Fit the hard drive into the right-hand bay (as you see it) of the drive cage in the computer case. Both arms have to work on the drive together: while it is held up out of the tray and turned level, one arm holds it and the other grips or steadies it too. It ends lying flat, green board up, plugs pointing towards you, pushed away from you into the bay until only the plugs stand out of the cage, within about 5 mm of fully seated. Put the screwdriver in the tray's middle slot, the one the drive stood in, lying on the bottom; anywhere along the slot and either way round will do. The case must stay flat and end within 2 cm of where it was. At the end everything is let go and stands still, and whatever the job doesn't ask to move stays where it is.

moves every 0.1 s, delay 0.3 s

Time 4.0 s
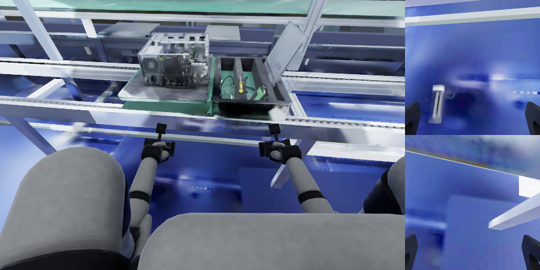C546 R589658382513568572598480501089e578603266 L453658382490567573598518496089e461604265

R500478500e500478500 L500477501e500478500
R500478500e500478500 L501477501e500478501
R500478500e500478500 L501478501e500478500
R500478500e500478500 L500478501e500478500
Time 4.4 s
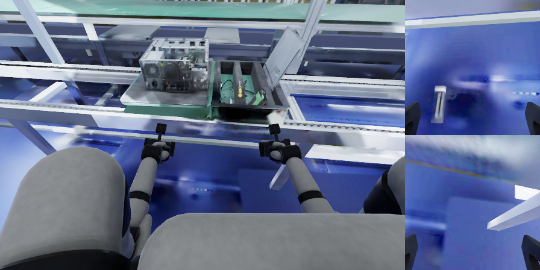C546 R587658385513568572598480500089e575603269 L451657385490567573598518496089e458603268

R500478500e500478500 L500478500e500479500
R500479500e500478500 L500478500e500478500
R500479500e500478500 L501478500e500478500
R499478500e500478500 L501477501e500478500
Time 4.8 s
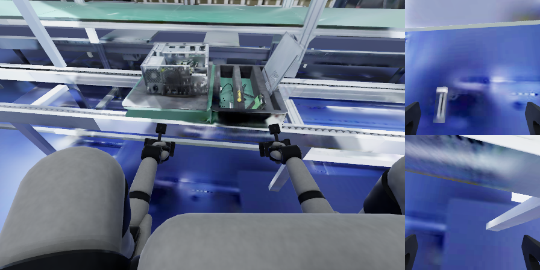C546 R587655383514568572598480500089e575600267 L451655384491567573598518496089e457601267

R500478500e500478500 L500477501e500478500
R500478500e500478500 L500477501e500478500
R500478500e500478500 L500477501e500478500
R500479500e500478500 L501478500e500478500
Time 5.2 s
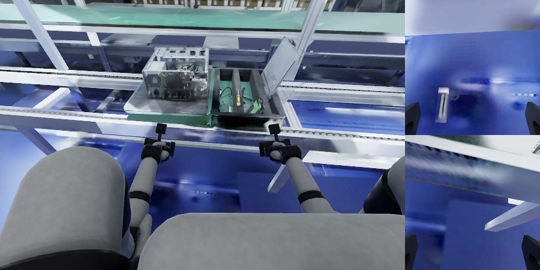C546 R585656384514568572598480500089e573601268 L449656384491567573598518496089e456601268

R500486500e500485500 L501485500e500485500
R500492500e500492500 L500492500e500492500
R500498499e500498500 L500496501e500497500
Re500499500 L500498501e500499501
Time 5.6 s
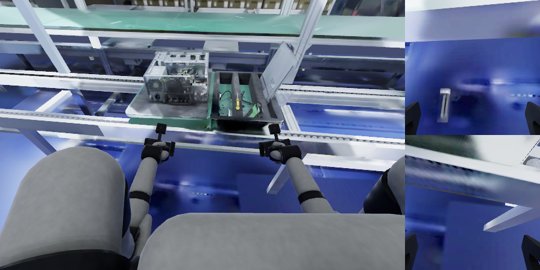C546 R585660383513568572598480500089e574606267 L449660383491567573598518496089e456606266

Re500499500 Le500499500
hold
L501498500
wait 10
R500496497500499500460 L501493499502504502500
R501493494499498501460 L503487498504507504500
R502489488498497502470 L505480495506512506500
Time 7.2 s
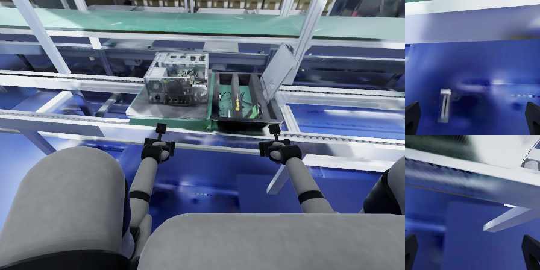C546 R585661383513568572598480500089e574606266 L449660383491567573598518496089e456606266

R504487485498497502491 L507479491507516507500
R505487483497497501500 L506477491507517508500
R504488482497496501500 L505478491507517509500
R503486483497496502500 L508476491507517509500
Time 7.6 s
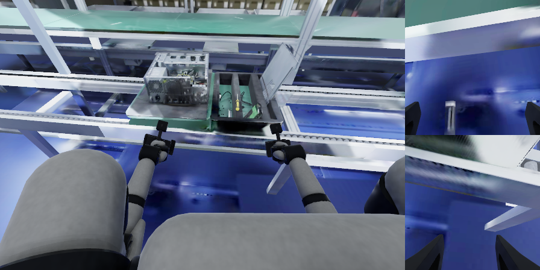C546 R585657380511568572598481503044e576606263 L451653383496561579596524486089e451606262

R504487483497496502500 L508477491507517508500
R503487484497496502500 L508477491507517508500
R502487483497496502500 L506477491507517509500
R502487483498496502500 L507476491508517509500
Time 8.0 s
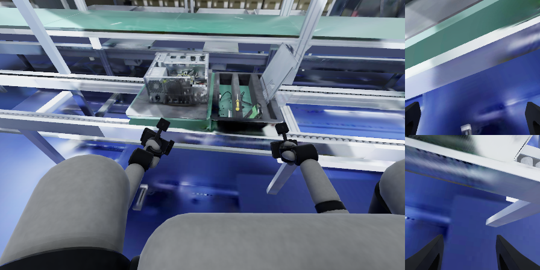C546 R587652374506571570598483508044e581606257 L454642381509551585587538468089e440603255

R503487483498496502500 L504475492508516508500
R503488483497496502500 L506476491507516508500
R502487483497496501500 L506476491507516509500
R501486483497496501500 L506475492508516510500
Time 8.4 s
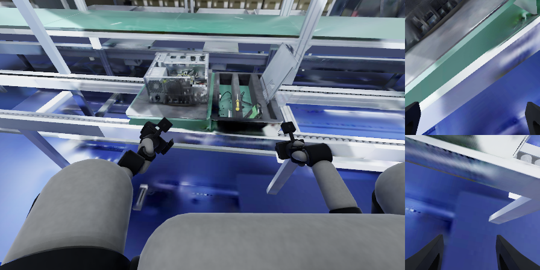C546 R588646367501573569598486514044e586605252 L458631378525543587573551454089e431597251

R501488483497496502500 L506476492508516510500
R502487483497495502500 L507476492507515510500
R502487483497495502500 L506476492507515511500
R501487483497496502500 L506475492508515512500
